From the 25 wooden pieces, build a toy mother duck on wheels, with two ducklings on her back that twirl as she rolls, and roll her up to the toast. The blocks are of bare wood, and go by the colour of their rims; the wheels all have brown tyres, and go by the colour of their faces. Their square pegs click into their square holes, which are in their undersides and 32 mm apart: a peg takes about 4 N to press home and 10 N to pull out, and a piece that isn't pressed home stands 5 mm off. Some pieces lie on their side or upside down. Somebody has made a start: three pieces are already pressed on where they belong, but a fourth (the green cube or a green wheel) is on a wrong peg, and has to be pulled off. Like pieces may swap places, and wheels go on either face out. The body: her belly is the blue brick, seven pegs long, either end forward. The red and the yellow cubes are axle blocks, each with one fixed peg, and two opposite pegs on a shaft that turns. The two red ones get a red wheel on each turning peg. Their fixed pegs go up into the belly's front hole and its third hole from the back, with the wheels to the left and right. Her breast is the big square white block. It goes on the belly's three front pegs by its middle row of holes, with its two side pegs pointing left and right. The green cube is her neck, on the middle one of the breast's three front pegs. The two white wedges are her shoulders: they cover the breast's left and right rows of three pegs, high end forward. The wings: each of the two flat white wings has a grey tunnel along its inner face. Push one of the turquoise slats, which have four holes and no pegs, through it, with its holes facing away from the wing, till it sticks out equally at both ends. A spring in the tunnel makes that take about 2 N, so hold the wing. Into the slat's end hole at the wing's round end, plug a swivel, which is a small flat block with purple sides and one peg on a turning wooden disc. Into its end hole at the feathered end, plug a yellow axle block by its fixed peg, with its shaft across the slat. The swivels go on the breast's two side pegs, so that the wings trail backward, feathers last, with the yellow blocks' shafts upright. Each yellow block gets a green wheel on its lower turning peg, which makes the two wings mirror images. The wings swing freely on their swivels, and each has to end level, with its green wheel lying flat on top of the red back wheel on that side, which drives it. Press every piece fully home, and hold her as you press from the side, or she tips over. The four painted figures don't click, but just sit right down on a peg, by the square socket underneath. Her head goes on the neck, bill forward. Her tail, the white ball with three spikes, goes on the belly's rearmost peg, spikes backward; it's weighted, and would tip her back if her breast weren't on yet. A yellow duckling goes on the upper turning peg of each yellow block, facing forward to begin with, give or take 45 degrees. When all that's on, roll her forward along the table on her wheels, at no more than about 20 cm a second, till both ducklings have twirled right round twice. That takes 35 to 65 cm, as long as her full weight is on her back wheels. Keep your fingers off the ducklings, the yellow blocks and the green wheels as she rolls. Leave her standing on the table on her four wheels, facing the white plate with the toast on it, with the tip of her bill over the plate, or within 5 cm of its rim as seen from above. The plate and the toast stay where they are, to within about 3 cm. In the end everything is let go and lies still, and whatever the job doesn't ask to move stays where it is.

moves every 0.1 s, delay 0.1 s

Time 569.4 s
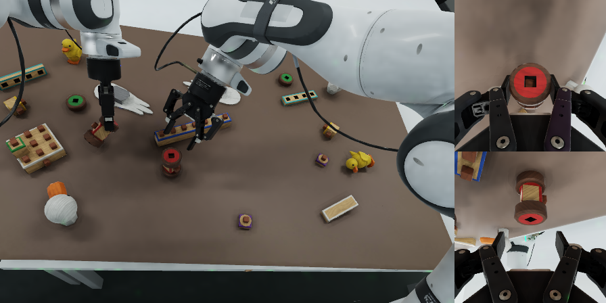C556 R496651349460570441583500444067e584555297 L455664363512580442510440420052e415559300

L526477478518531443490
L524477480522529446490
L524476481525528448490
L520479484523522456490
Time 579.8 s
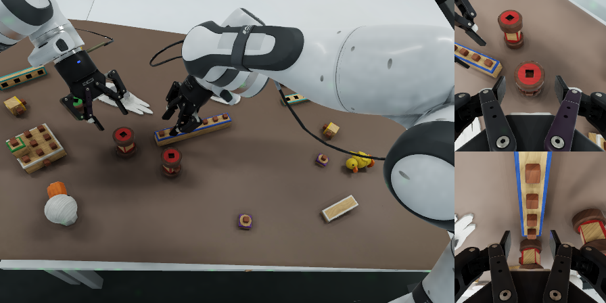C556 R489665370454586478543500410053e580556295 L460654360555571455436501423068e405550287

R503499499
R503498499
R502498499
R502497498
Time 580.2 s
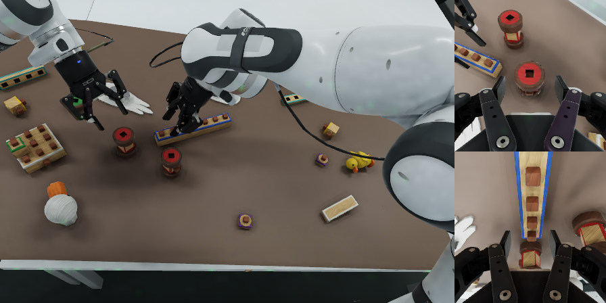C556 R490666370455587479543500410053e579556295 L460654360555571455436501423068e405550287

R501497498
R501497498
R501498498
R501498499
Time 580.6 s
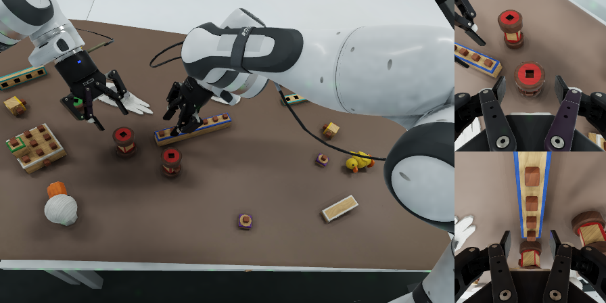C556 R490665370455587479543501410053e580556295 L460654360555571455436501423068e406550287

hold
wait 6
R497506499
R494511498
R492515497
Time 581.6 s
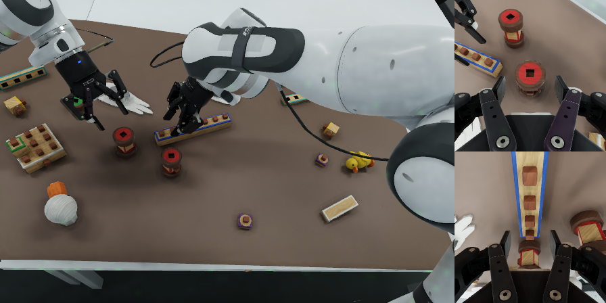C556 R490665369455587478543500410053e580556295 L460654361555571455436501423068e406550287

R489518497
R488517499
R487517500
R487516501
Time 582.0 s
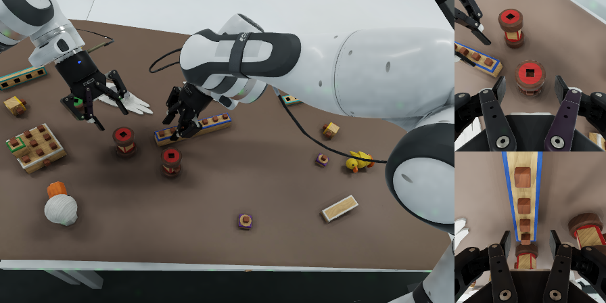C556 R489668368456587478544500410053e579556295 L460654361555571455436501423068e406550287

R487516502500501501500
R487516502
R487515502
R487514502
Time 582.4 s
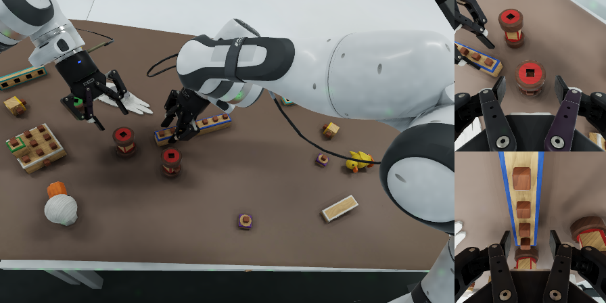C556 R488671367456587479544500410053e578557296 L460654361555571455436501423068e406550287

R488511502
R489509503
R490507503
R490506503
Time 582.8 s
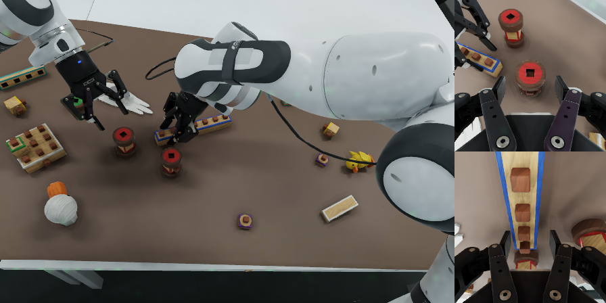C556 R488672367456587479543500410053e578558296 L460654361555571455436501423068e406550287

R490506503
R490506503
R491504503499501502460
R493501503499501502460
R495499503499500501460
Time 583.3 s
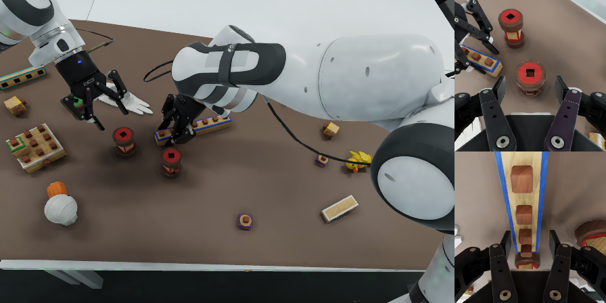C556 R486674367455587479543500410036e577559297 L460654361555571455436501423068e406550287

R498498502500500501464
R499498500500500500468
R500498499500499500468
R500498499500499500468
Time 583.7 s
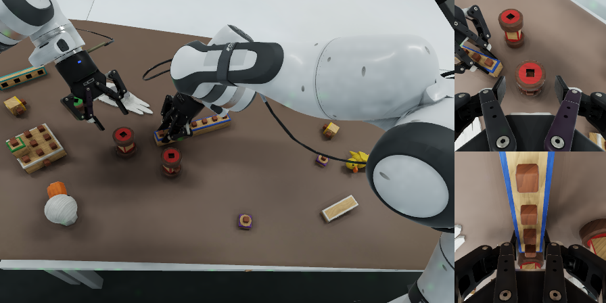C556 R485674368455587479543500410032e576559297 L460654361555571455436501423068e406550287

hold
hold
hold
hold
hold
R502499499
R502499499
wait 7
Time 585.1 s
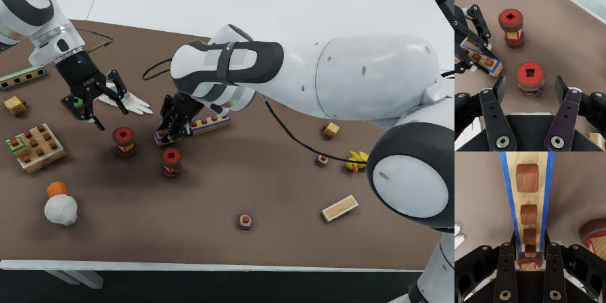C556 R485674368455587479543500410032e576559297 L460654361555571455436501423068e406550287

hold
R500497500 L501500499498495505500
R500494500 L502500499497489510500
R500489500 L503501497494475523506
R500484499 L503501494492464534506
R501484499 L501500489492454541506
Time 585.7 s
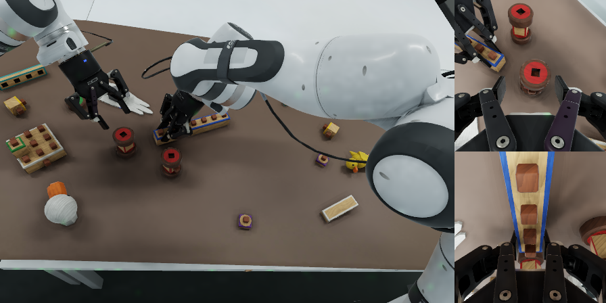C556 R485672368454586478544500410032e577559297 L463656363551576460453485413073e407549285

R502485498 L499497485494452541500
R502489498 L495495484497461532500
R503494498 L492496484499460530500
R503497498 L489499487500469522500
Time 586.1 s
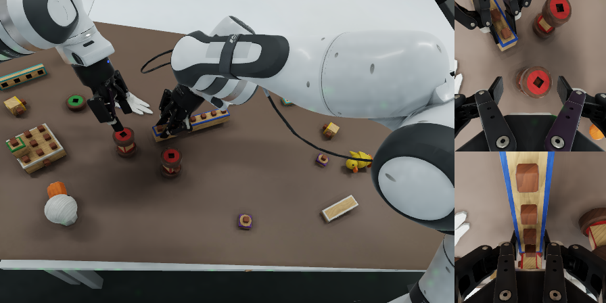C556 R484669368454586478544501410032e577558296 L466655362536589473503470405074e410545276

R503498498 L490501488501464524500
R503498498 L490502489502470519500
R503498498 L492501490504464521500
R503498498 L492500490504470517500
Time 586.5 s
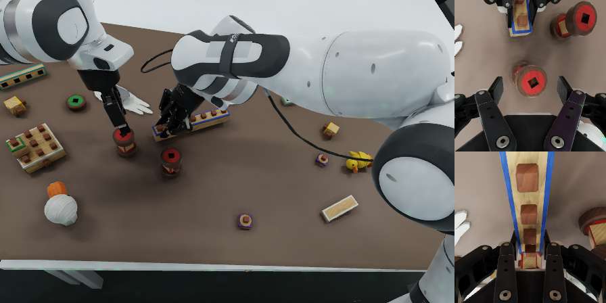C556 R484669368454586478544501410032e577558296 L466656361525595482540473412074e411543270

R503499498 L492499489506464520500
R503500498 L491498490506469517500
R503501498 L492498490507465518500
R502501498 L492498490509461519500
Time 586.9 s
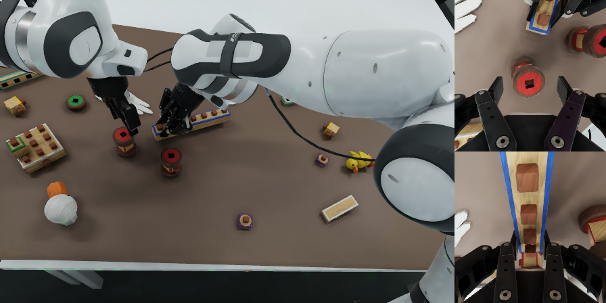C556 R485668368454586479543500410032e577558296 L467656360512599490570484431074e412542266

R502501498 L491500492508468515500
R502501499 L492501492507478511500
L489507494505488506500
L487512496504494504500
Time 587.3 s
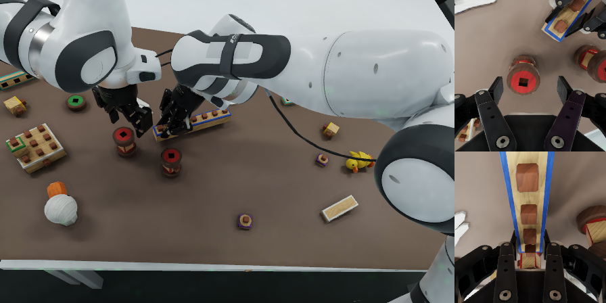C556 R485668368455587478543500410032e577557296 L468657358502600496587496452074e413542264

L487514496503497503500
L488514497503498503500
L490510498503498503500
L491507499503498503500
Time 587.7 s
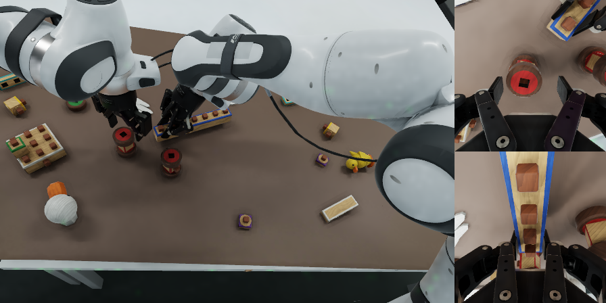C556 R485668368455587478543500410032e577557296 L467660358502600497588497453074e413542264

L491505499502499503500
L492504499502499503500
L492503499502499503500
L492503499502499503500
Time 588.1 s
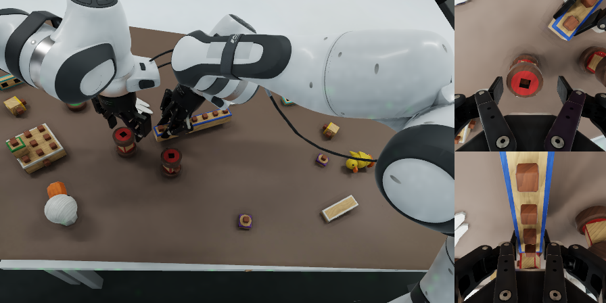C556 R485668368455587478543500410032e577557296 L466660358501600498588498453074e413542265

L494503499
L495501499
L497500499
L498498499
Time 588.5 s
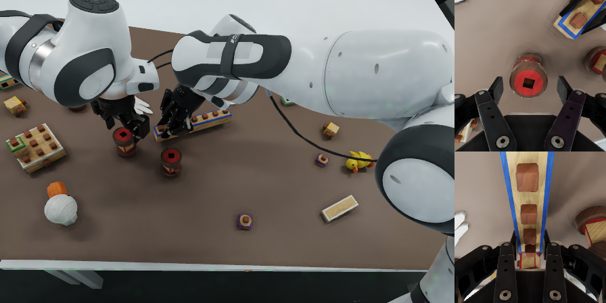C556 R485668368455587478543500410032e577557296 L465662358499600499589500454074e413542264

L498498500
L499498500
L499498499
L499498499
L499498499
L499498499
hold
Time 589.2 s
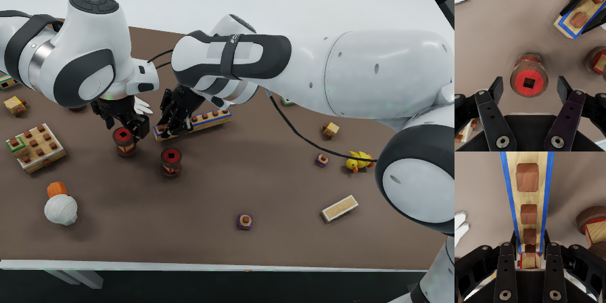C556 R485668368455587479543500410032e577557296 L465661358499600499589500454074e413542264

hold
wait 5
L500504500
L500507500
L500510500
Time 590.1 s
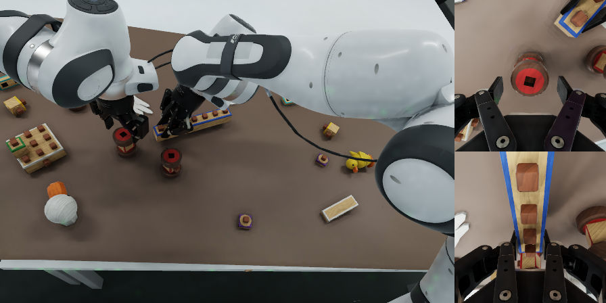C556 R485668368455587479543500410032e577557296 L464661357499600499589501454074e413542264

L501509501
L501511502
L502512503
L502511504
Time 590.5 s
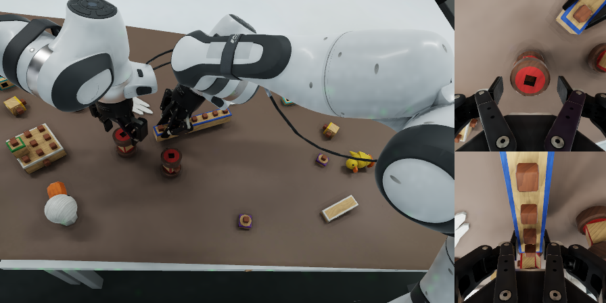C556 R485668368455587479543500410032e577557296 L464663356499600499589501454074e413542264

L503511504
L503510505
L504509505
L504508505
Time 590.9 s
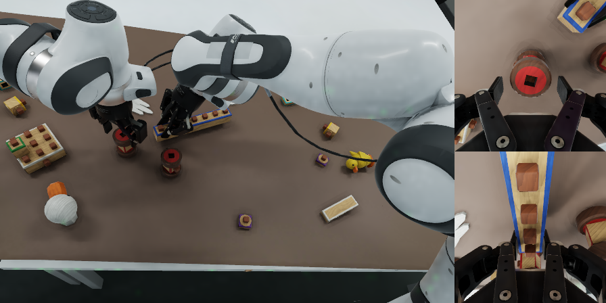C556 R485668368455587479543500410032e577557296 L463664356499600500589501454074e413542264

L504508505
L504507505
L504507505
L503506505
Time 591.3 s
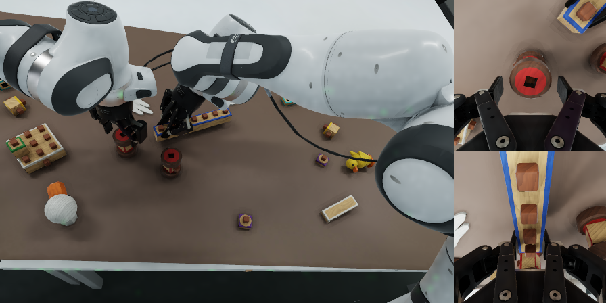C556 R485668368455587479543500410032e577557296 L464665356499600500589501454074e413542265

L503504504500500499460
L502502504500500500460
L502499503500500500460
L501497502500500500460
